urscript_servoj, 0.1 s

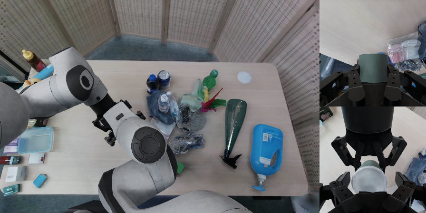R joints 26 -7 22 -156 20 179 -60, 368 100 198, 35 34 -87, 69 -72 0, 85. L joints 14 7 -20 -137 -28 115 -76, 377 118 146, -43 -42 -80, 69 -72 1, 41. Camera 192 -26 854, 36 -1 -93, 3 -100 2
servoj([0.4472, -0.1146, 0.3867, -2.7236, 0.3460, 3.1197, -1.0545]) # right
rq_move(1) # right
servoj([0.2527, 0.1144, -0.3480, -2.3929, -0.4850, 2.0071, -1.3332]) # left
rq_move(131) # left

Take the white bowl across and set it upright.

servoj([0.4561, -0.1638, 0.3868, -2.7463, 0.3572, 3.0753, -1.0523]) # right
servoj([0.2517, 0.0985, -0.3482, -2.3933, -0.4815, 2.0048, -1.3503]) # left
rq_move(250) # left
